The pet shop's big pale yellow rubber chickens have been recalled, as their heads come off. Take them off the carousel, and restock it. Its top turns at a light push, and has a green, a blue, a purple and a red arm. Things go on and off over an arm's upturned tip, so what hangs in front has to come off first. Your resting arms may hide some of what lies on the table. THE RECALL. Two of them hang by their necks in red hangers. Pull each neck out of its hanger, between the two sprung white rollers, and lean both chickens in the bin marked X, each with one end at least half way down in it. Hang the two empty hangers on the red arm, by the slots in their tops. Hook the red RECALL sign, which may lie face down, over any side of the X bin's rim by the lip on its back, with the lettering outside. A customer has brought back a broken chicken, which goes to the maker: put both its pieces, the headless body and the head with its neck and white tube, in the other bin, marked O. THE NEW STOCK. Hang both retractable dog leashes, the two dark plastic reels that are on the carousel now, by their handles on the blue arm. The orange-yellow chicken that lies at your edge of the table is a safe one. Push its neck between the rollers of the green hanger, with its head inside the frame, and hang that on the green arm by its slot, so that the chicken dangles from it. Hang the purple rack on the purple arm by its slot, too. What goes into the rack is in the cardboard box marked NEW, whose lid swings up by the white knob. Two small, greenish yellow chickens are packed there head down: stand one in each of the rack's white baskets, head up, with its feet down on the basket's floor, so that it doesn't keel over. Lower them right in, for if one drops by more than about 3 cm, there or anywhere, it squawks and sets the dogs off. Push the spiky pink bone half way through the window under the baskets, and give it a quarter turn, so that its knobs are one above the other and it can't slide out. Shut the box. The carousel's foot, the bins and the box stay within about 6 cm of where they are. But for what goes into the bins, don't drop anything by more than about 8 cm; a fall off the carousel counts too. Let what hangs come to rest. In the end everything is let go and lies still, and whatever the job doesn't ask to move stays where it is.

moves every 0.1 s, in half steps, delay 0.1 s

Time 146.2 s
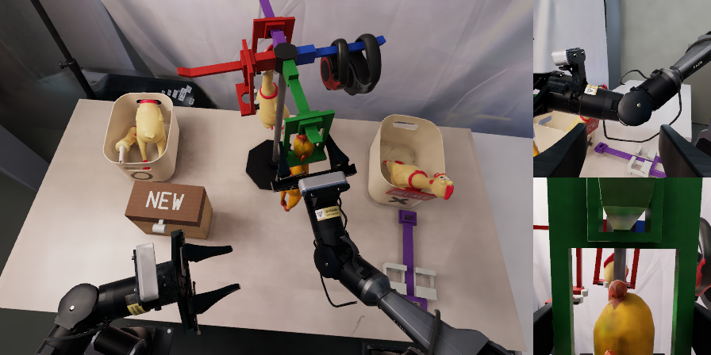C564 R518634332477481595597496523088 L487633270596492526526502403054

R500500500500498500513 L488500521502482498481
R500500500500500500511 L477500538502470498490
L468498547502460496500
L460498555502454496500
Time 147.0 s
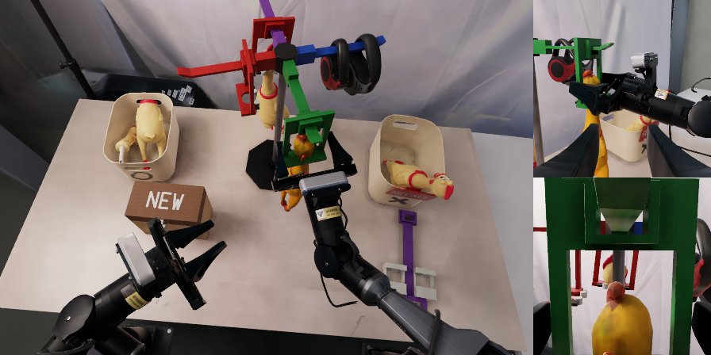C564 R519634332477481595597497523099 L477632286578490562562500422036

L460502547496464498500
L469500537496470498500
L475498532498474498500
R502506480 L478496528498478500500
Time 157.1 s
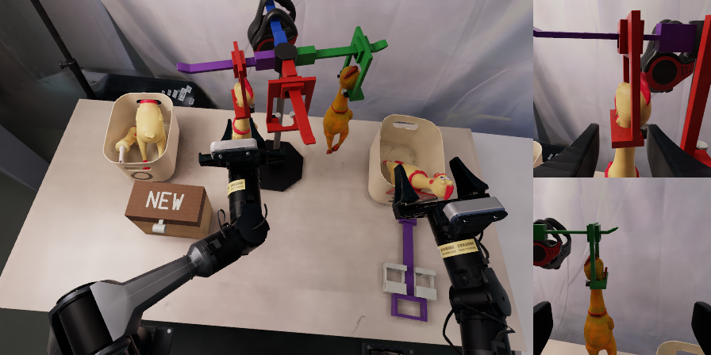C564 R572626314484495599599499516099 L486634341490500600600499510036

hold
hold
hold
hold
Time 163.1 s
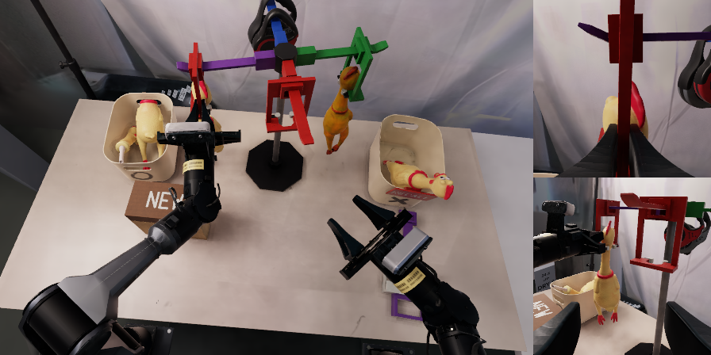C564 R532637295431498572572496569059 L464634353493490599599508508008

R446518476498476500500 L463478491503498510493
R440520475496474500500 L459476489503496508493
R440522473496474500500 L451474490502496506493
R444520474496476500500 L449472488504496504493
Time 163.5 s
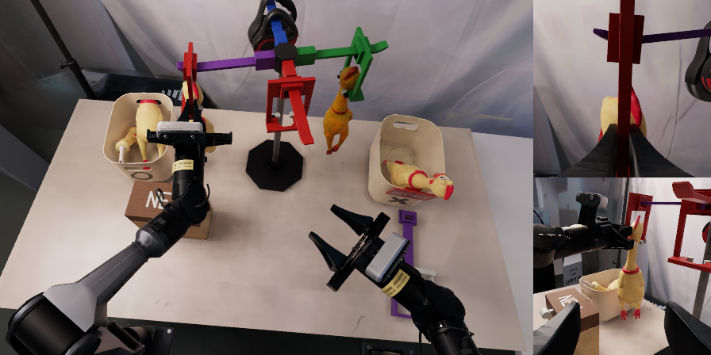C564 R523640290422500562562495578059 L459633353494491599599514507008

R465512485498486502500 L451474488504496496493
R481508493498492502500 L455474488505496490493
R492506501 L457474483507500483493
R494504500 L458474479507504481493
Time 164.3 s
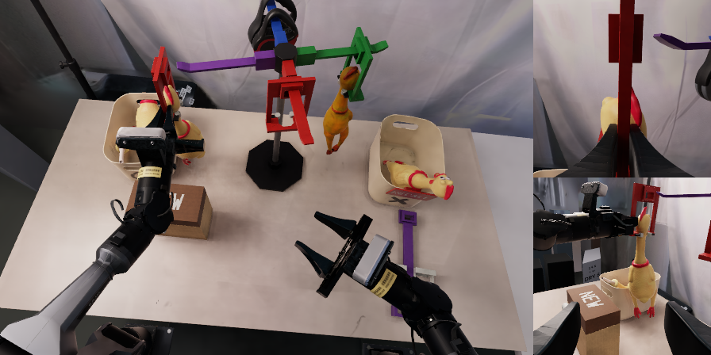C564 R519642289418500557557497582059 L447632346505493600600504495008

L508460445509542493493
L520462450508542495493
L533462459510542495493
L541462467510544495493
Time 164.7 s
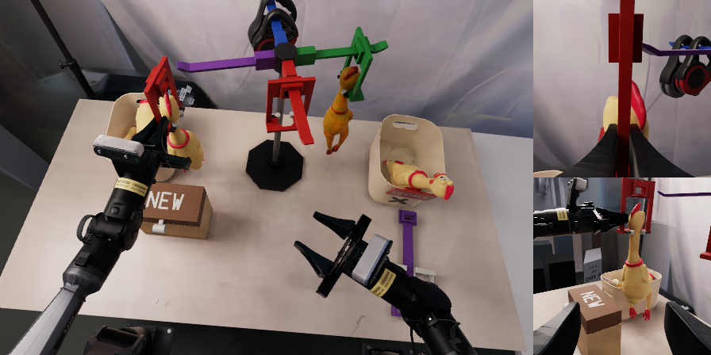C564 R519642289418500557557497582059 L449630339527494596596502474008

L554460468510548495493
L562456467509552493493
L575454456509556493493
L582456447509556493493
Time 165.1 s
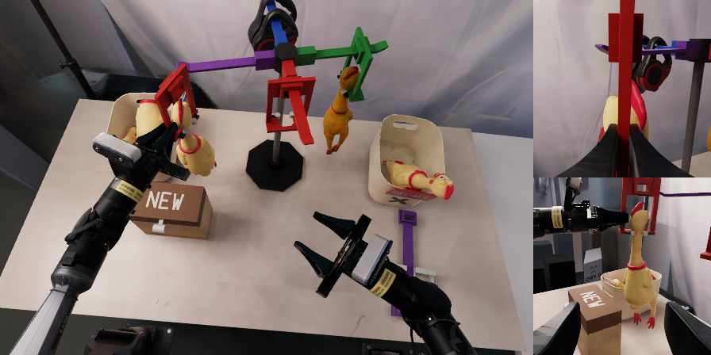C564 R519642289418500557557497582059 L456629335549494587587502451008

L583460435507552493493
L581464429507548493493
L556466447507532491493
L555466441505524494493
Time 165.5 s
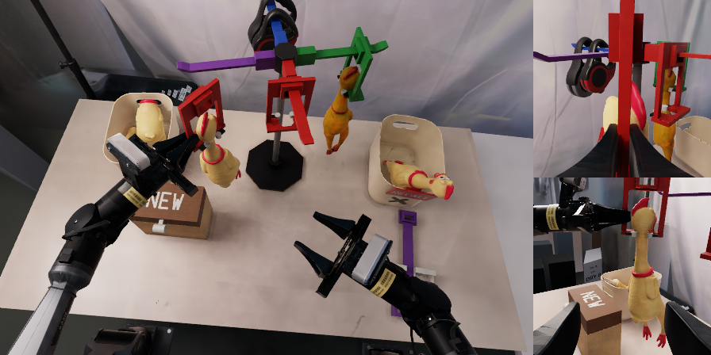C564 R519642289418500557557497582059 L467628328568494573573501432008

L559468433506520496493
L560474429504518496493
L560482429502514496493
L558486429498510498493
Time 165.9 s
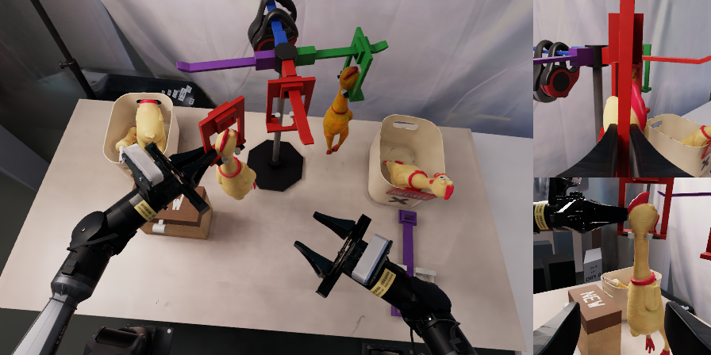C564 R519642289418500557557497582059 L477627318575494566566503425008

L560486429498508498493
L542482446500506496493
L540482447500506494493
L542484444500506494493
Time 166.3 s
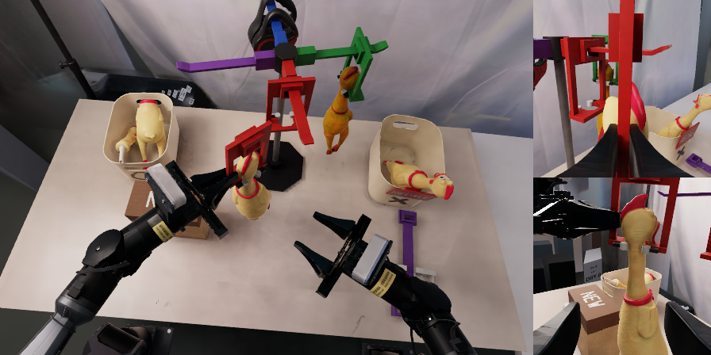C564 R519642289418500557557497582059 L486629309578498563563502423008

L543484442500506496493
L538482449500506496493
L525480464500504494493
L520478470500504494493
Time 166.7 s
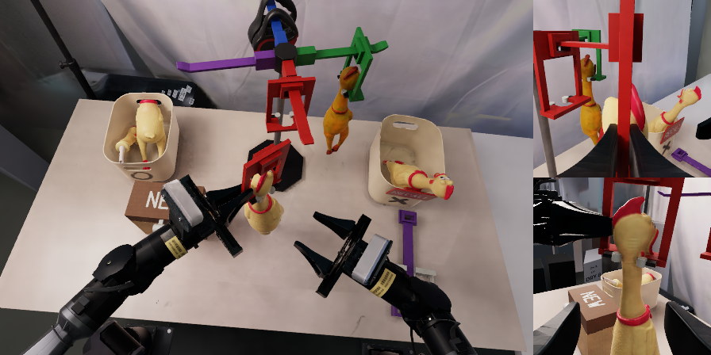C564 R519642289418500557557497582059 L493630302579501561561502421008

L518476470500504494493
L518476470502504494493
L516472473503504492493
L512468475503504492493
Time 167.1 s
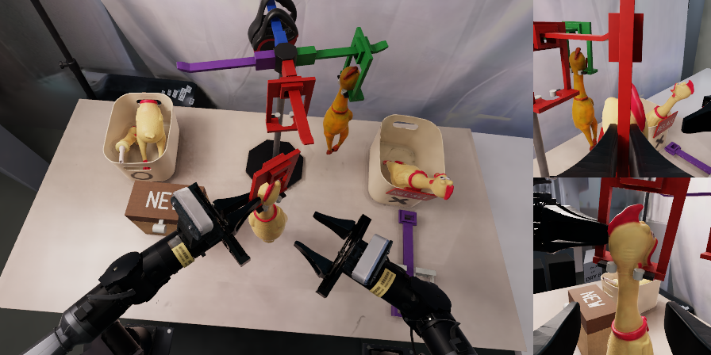C564 R519642289418500557557497582059 L496632299580503560560502420008

L512468477503504490493
L512470477503504490493
L512468477503504492493
L509468481503504492493
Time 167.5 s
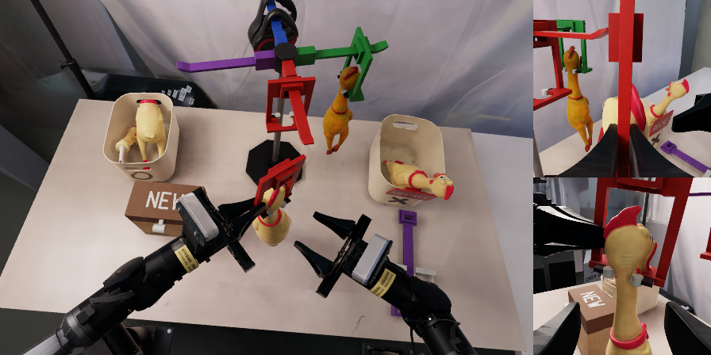C564 R519642289418500557557497582059 L498632296580505560560502420008

L503468486503502490493
L501462488505502488493
L501462488505504490493
L501462488505504490493
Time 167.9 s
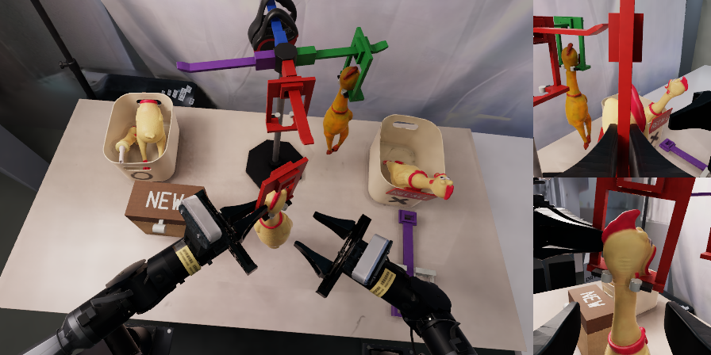C564 R519642289418500557557497582059 L498633296580505560560502420008

L501464488503504488493
L501466490505502490493
L501476492503502492493
L502484494504502496493
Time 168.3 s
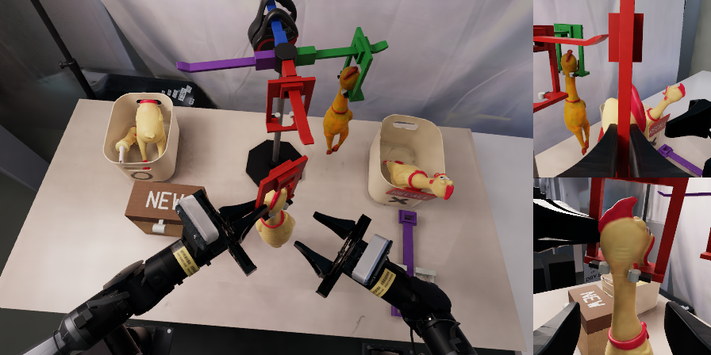C564 R519642289418500557557497582059 L498629295580502560560501420008

L502492498
hold
hold
hold
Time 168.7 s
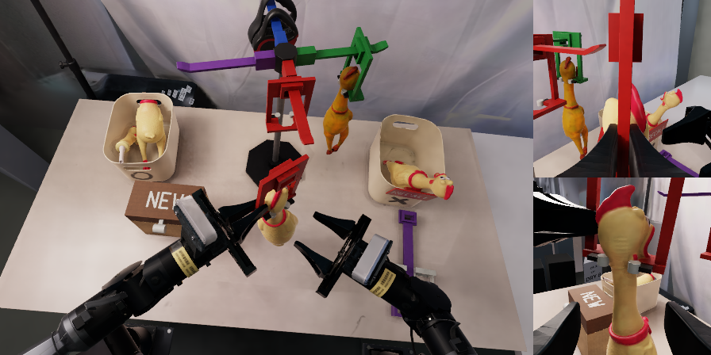C564 R519642289418500557557497582059 L498628295581500559559501419008

hold
hold
R485508511
R470514523
R457518534
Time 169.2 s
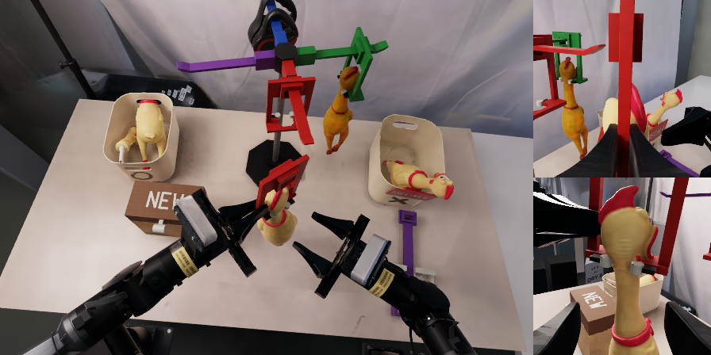C564 R516643289417500555555497583059 L498628295581500559559501419008

R457518542
R471512532
R474504528
R476502524
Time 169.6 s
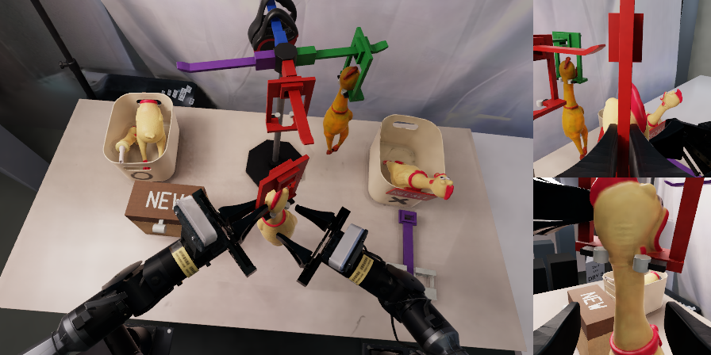C564 R510646294417501556556498583059 L498628295581500559559501419008

R474500524
R483500517
R487498515
R487498515
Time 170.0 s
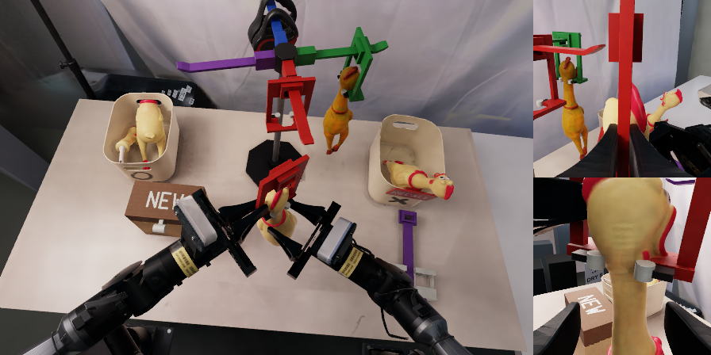C564 R506647297417501556556498583059 L498628295581500559559501419008

R485498515
R487498515
R487498513
R489498513
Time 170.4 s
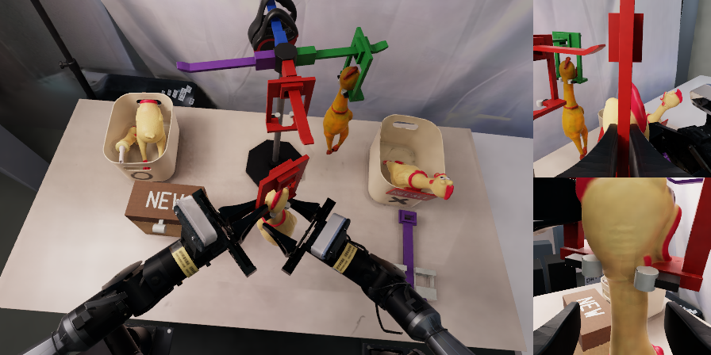C564 R503647299417501556556498583059 L498628295581500559559501419008

R493498509
R496498506
hold
hold
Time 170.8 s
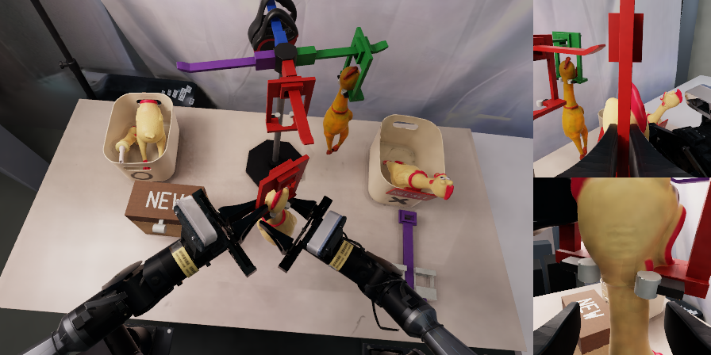C564 R503647300417501556556498583059 L498628295581500559559501419008

hold
R500500502500502500460
R500500502500502500460
R500500502500502500460
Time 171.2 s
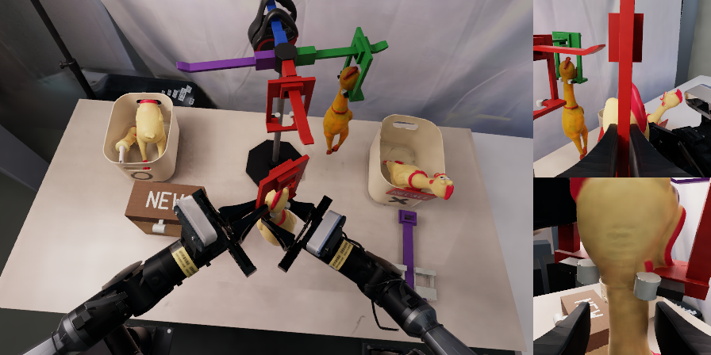C564 R503647300418501557557498582025 L498628295581500559559501419008

R500500500500500500475
R500500498500500500482
R500500498500500500482
R500500500500500500482
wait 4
L496508504
L493518511
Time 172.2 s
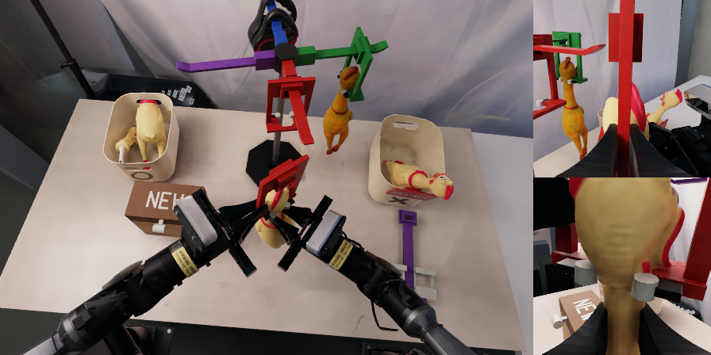C564 R503647300418501557557498582019 L498628295581500559559501419008

L486518519
L480518530
L475518536
R500498496 L469518543
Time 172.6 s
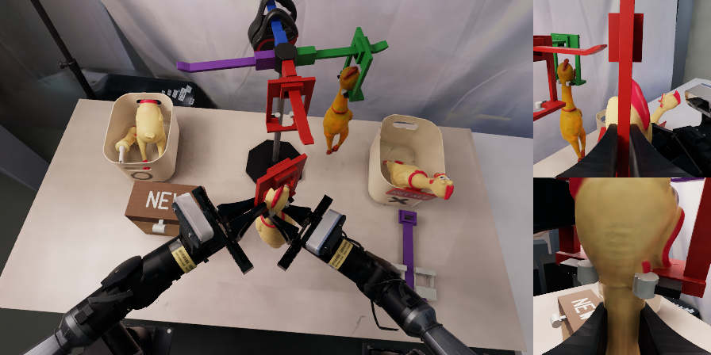C564 R503647301419501558558499581019 L497629296583497556556501417008

R500498494 L466518547498494504493
R500500494 L462520551496490506493
R500500494 L460520553496486506493
R500500494 L462518551495482506493
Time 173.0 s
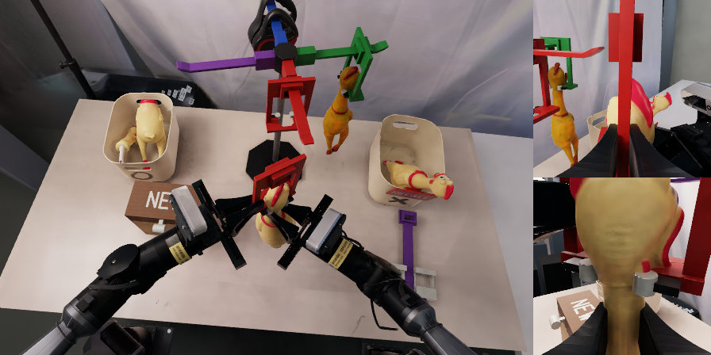C564 R503647301419501558558499581019 L496629297587496549549501413008

R500500494 L462516553496480506493
R500498494 L461516557496478506493
R502498494 L459516560496476506493
R502498494 L457516564495476506493
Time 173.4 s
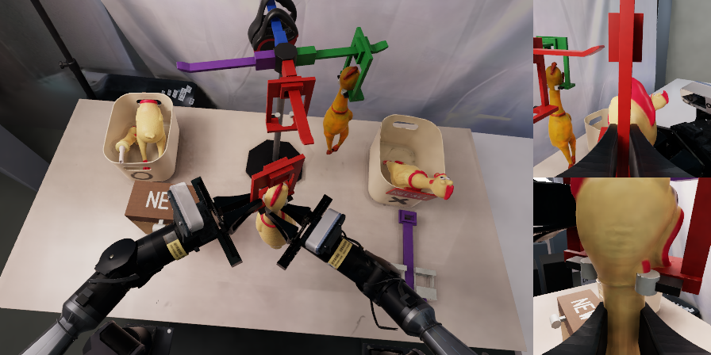C564 R503647301419502558558499581019 L496629298588496547547502412008

R500496494 L455516564494474504493
R500496494 L461514557494476504493
R502498494 L468514547496478504493
R504498498 L477510532496484502493
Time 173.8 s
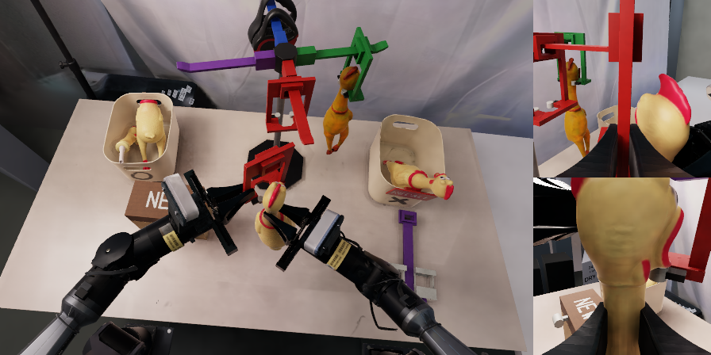C564 R502648300418502557557499582019 L491630305583498555555502417008

R502494498 L487510517496490502493
R502492500 L491512515496492502493
R502492500 L491512515496492500493
R502494502 L491510513496494500493
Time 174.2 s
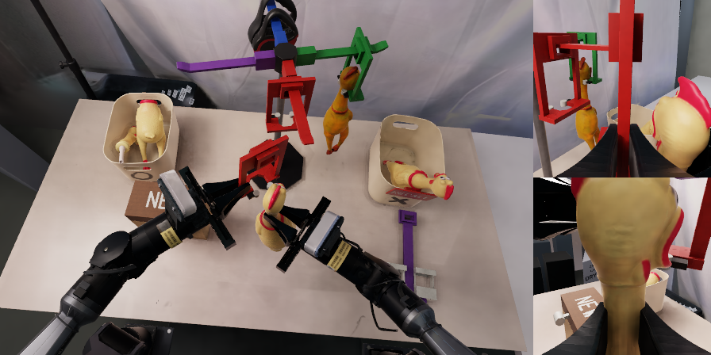C564 R502647300418502557557498582019 L490630306582498557557502418008

R502496502 L495510508
L496510504
L498508502
L500506500
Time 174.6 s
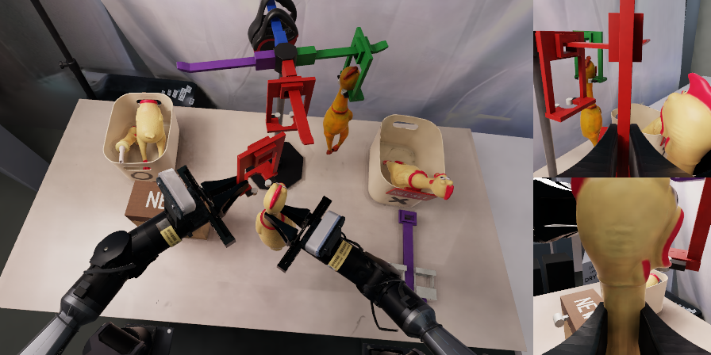C564 R502647300418501557557498582019 L489630307581499558558501419008

hold
hold
hold
hold
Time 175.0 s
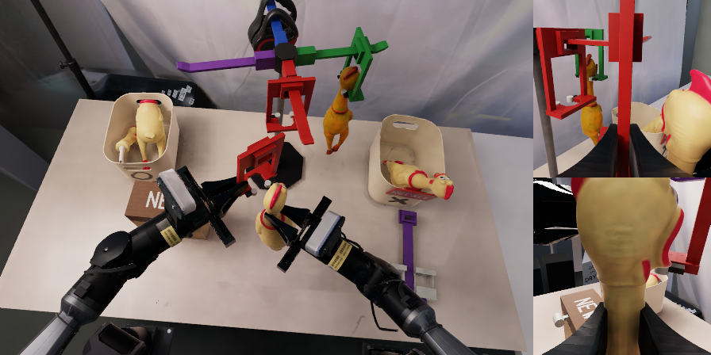C564 R502647300418501557557498582019 L489631307581499558558501419008

hold
L489500491
L476500482
L459500469
L450494456
L445492446
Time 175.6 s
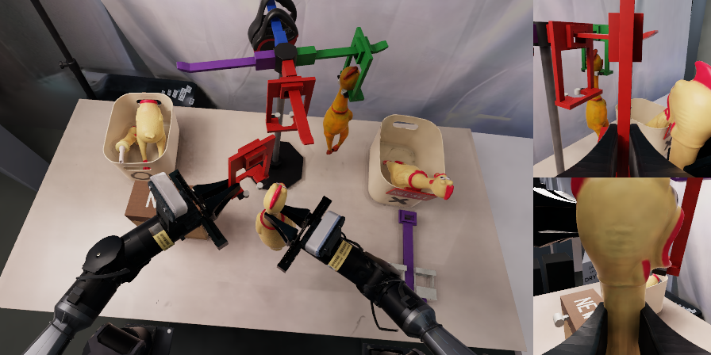C564 R502647300418501557557498582019 L483632305580500560560500420008

L443494442
R526488502500506502490 L443496440
R550476504500514504490 L445498438500506502493
R573468504500520506490 L484498451498510500493
